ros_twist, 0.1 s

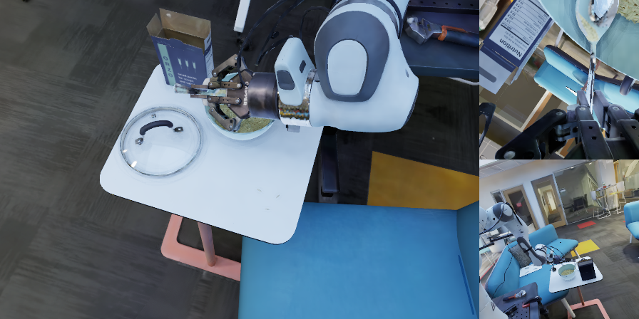R 526 369 117, 90 -27 -34, 3 82 -57, 10. Camera 429 732 573, 3 -45 -89, -100 -7 1

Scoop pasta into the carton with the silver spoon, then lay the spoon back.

twist: {linear: {x: -0.002, y: 0.002, z: -0.025}, angular: {x: 0.03, y: 0.04, z: -0.09}}
gripper: {position: 0.000}
